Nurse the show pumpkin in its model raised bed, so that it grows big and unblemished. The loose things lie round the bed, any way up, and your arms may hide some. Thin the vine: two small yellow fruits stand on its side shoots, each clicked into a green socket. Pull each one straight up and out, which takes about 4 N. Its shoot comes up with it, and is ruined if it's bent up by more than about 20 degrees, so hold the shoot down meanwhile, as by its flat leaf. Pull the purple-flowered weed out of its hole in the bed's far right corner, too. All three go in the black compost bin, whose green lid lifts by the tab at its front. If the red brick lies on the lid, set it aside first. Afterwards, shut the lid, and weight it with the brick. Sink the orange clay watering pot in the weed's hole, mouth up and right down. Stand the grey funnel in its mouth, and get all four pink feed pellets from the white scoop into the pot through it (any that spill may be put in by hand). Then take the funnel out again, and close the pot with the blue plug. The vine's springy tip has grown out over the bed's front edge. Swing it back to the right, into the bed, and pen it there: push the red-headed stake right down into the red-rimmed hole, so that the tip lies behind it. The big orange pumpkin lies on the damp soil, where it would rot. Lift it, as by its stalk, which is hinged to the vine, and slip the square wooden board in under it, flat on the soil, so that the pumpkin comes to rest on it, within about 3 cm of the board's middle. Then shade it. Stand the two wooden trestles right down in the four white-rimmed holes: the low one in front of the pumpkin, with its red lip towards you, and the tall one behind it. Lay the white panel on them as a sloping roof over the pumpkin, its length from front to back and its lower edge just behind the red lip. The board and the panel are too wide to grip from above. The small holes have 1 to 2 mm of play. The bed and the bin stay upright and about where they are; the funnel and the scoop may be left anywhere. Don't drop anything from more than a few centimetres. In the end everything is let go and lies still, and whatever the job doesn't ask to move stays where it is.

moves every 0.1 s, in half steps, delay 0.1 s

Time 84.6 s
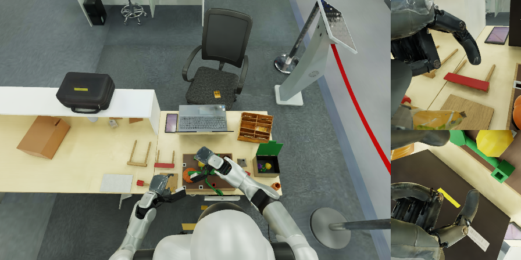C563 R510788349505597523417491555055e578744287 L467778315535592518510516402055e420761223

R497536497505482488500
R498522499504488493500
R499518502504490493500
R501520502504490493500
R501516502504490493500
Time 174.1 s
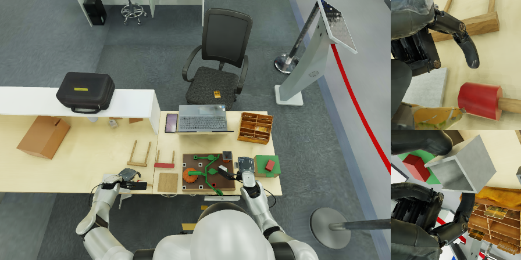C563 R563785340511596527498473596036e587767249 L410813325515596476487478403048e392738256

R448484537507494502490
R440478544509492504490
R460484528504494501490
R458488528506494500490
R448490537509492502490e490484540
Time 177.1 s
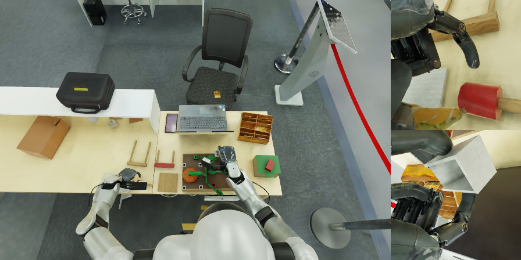C563 R536786360486588545487453588036e583760266 L410813325515596476487478403048e392738256

R506506498498500530490
R506502498500500529490
R506500498500502531490
R506502498498502532490
R506500498498500532490
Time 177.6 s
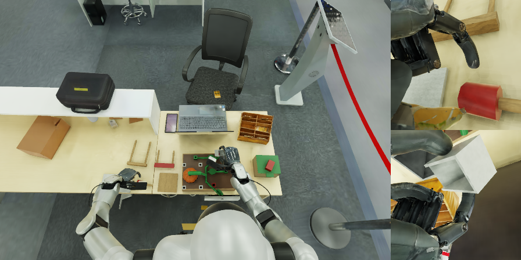C563 R537786360462581545501451587036e584762263 L410813325515596476487478403048e392738256

R506498498500500531490
R506500498499500525490
R504500499499500519490
R504500499500500516490
R502500499500500515490
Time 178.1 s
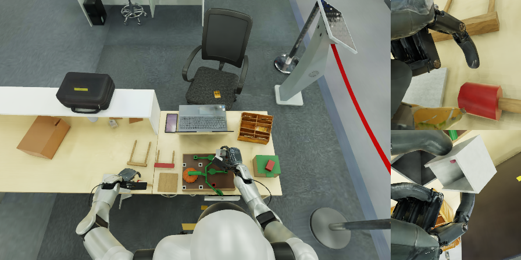C563 R538785360444569545511452587036e583763261 L410813325515596476487478403048e392738256

R502500499498502515490
R502500499498502515490
R503502497500500515490
R504500499500500515490
R504500499500500516490
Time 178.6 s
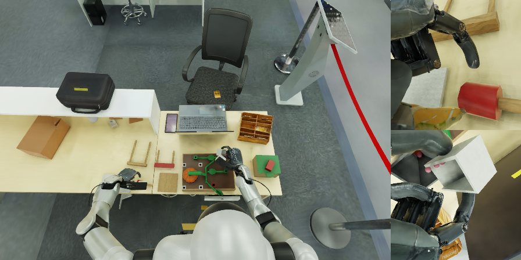C563 R539785359435561545518455587036e583763261 L410813325515596476487478403048e392738256

R504498499501500518490
R504498499500500521490
R506496498498500523490
R506498498498500521490
R504500499499500519490
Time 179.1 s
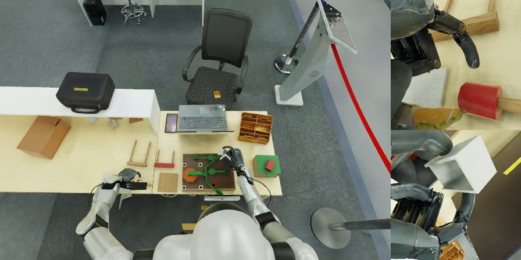C563 R540784359426549545525458587036e582763260 L410813325515596476487478403048e392738256

R502500499499500511490
Re509500504
Re509500504
hold
hold
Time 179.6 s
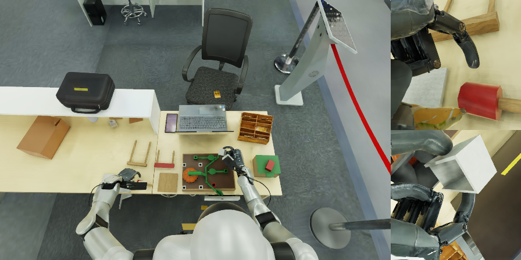C563 R540784359422543545529461587036e583763261 L410813325515596476487478403048e392738256

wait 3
R507500496503492487490
R514502490507486473490
R520494490507482467490
R520488488505482467490
R523480487506482469490
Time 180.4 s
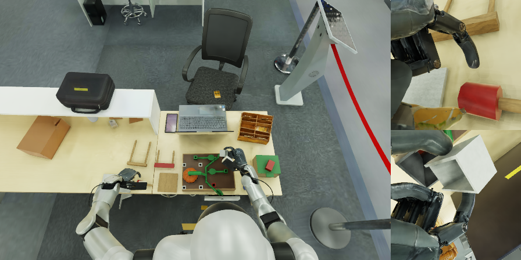C563 R543783357427556539511454588035e590763261 L410813325515596476487478403048e392738256

R523478485506480469490
R527476486508482469490
R529476486506482469490
R531480483505480467490
R533482483505480467490
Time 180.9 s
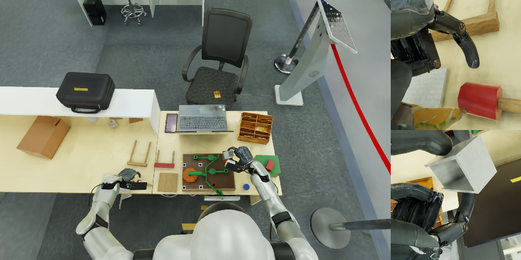C563 R549778354439573530482450585035e603760262 L410813325515596476487478403048e392738256

R536490480505482467490
R537496477506482469490
R539508475504480470490
R541518474503480468490
R544534471503480468490
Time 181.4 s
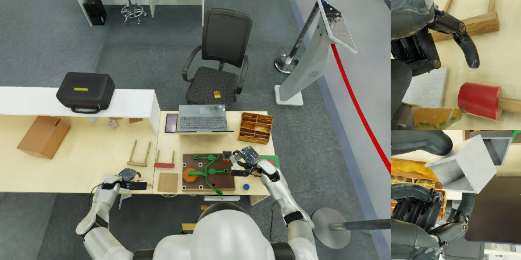C563 R559777348458587524454456577035e616755262 L410813325515596476487478403048e392738256

R544544471503480468490
R540552472502482470490
R537558475501484475490
R530548481499488482490
R526552482499488482490
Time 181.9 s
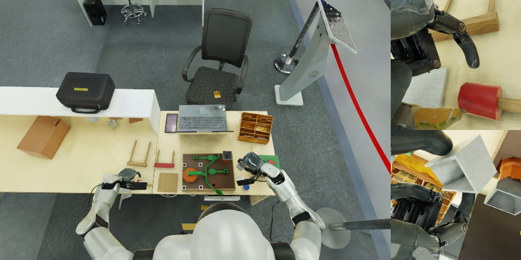C563 R568788341478595521432469567035e624751261 L410813325515596476487478403048e392738256

R526560480500486479490
R526564480498488480490
R522564483498488480490
R517562487498488480490
R512552490500488484490
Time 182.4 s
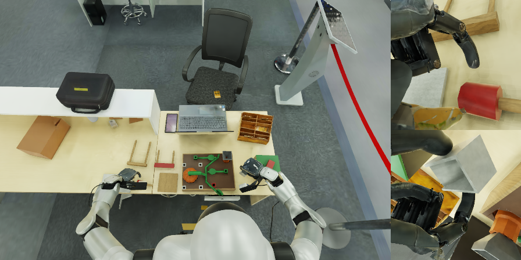C563 R575804337494598519420483558035e625750261 L410813325515596476487478403048e392738256

R506536492499492488490
R503530495500496492490
R499528498501496496490e496496514
R499526498499496496490e496494516
R502518501
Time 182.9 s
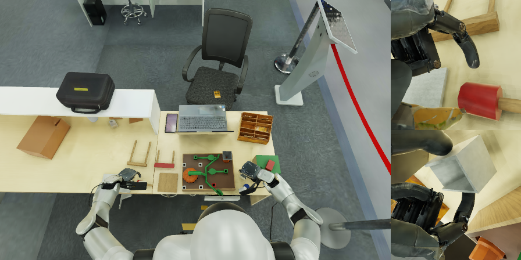C563 R576813335500598519416490553035e623751263 L410813325515596476487478403048e392738256

R502514501
R498514499499498498490
R498514499
R498514499499498498490
R499514498
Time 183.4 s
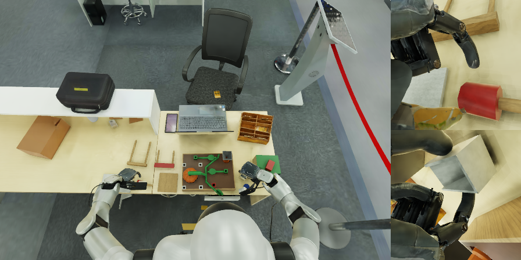C563 R576817335503598519415492552035e621751265 L410813325515596476487478403048e392738256

R499510498e501492512
R498504501e503492512
R505500503
hold
hold
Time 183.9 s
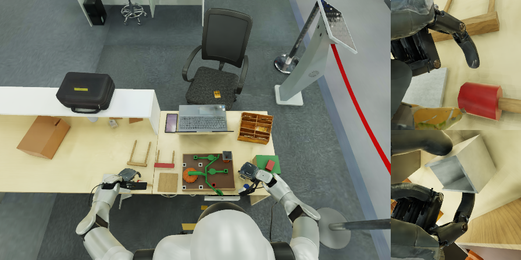C563 R576818335503598519415492552035e621750266 L410813325515596476487478403048e392738256

hold
R502502499499500498540
R500502500499500498540
R500500500500498500535
R500500500500498500512
R498500499500500500506
hold
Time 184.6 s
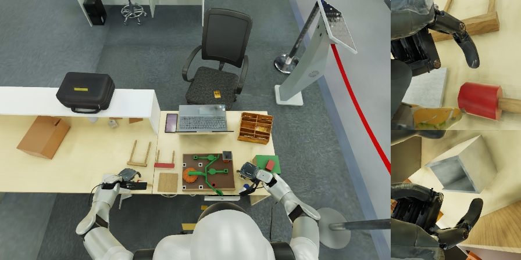C563 R576818335503598519414493551073e621750266 L410813325515596476487478403048e392738256

hold
hold
R501464496500502500500
R502428491500504500500
R498422494499518502500
R493434496497530503500
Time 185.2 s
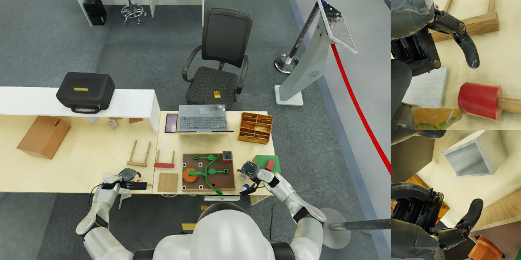C563 R576809334504598518417494555073e626748265 L410813325515596476487478403048e392738256

R481438497497534503500
R474438503497534505500
R463440510498532507500
R457444516497532505500
R451448526497534505500
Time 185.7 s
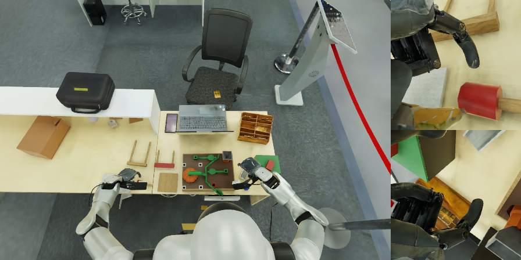C563 R571794335507599512438494579073e625749263 L410813325515596476487478403048e392738256

R447450533498534507500
R445458542498532509500
R444466547498532509500
R465480531497520505500
R464488533498520507500e420518512
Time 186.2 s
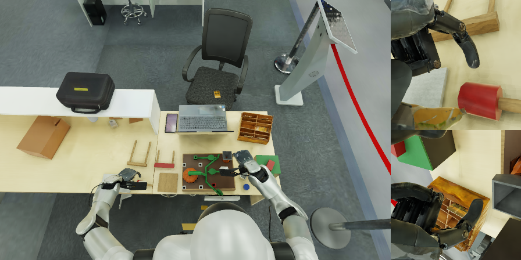C563 R560784344505600508464495593073e608755269 L410813325515596476487478403048e392738256

R464492543497528505500e404516512
R461496525496518507500
R474500526497516505500
R481506530497522505500
R478504527498518507500e432502502
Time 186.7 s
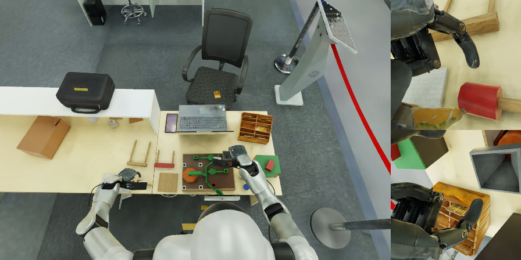C563 R553784352503600505483496598073e591756273 L410813325515596476487478403048e392738256

R484504519499514504500e439502496
R483512507497512505500
R491514507499512502500
R495512505499510502500
R495510505499510502500e465500493
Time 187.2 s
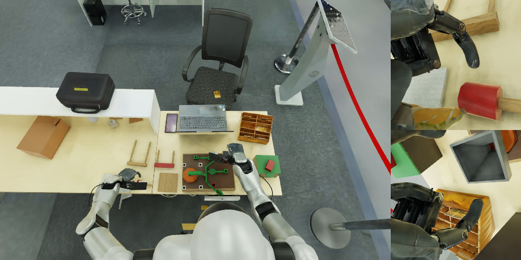C563 R550786356501600504495496600073e580756273 L410813325515596476487478403048e392738256

R496510507499510502500e463498494
R488514503495508505500
R495510504497508503500
R499502502
hold
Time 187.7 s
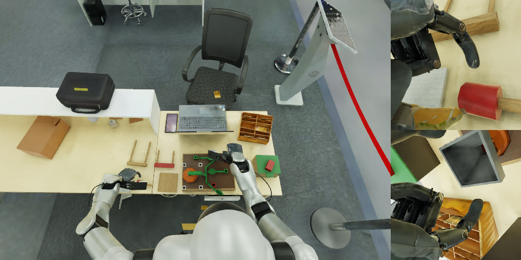C563 R549789357500600502503498600074e575756272 L410813325515596476487478403048e392738256

hold
hold
R501508502
R498514501
R498516499502500499500
R498514499
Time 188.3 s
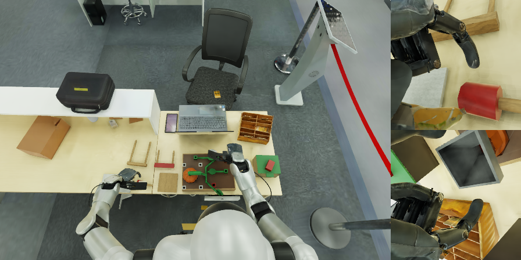C563 R549790358499600503504497600074e574756272 L410813325515596476487478403048e392738256

R498516499
R498514499
R499514498
R499508498
R499504498
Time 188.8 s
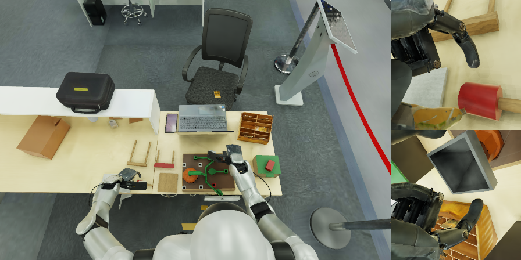C563 R548793358499600503504497600074e574756272 L410813325515596476487478403048e392738256

hold
hold
R500502500500498500460
R500502500500498500460
R502500499500500500460
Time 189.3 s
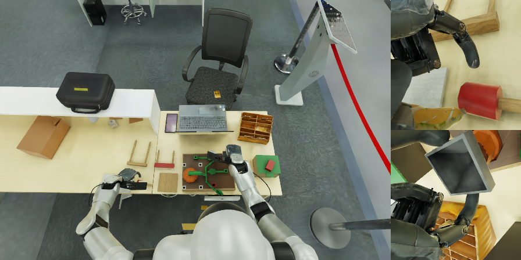C563 R548794357499600503503497600054e574756272 L410813325515596476487478403048e392738256

R500500500500500500460
R500500500500500500460
R500500500500500500460
R500476500
R500450500
